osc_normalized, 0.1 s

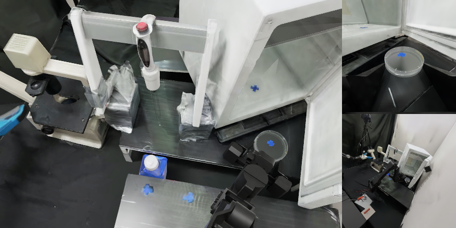R 459 -202 18, 86 -41 -31, -44 -90 -1, 84. Camera 146 10 757, 45 10 -89, 23 -97 1

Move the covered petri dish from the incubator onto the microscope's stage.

[0.000, -0.002, 0.004, 0.000, 0.000, 0.000, -0.85]
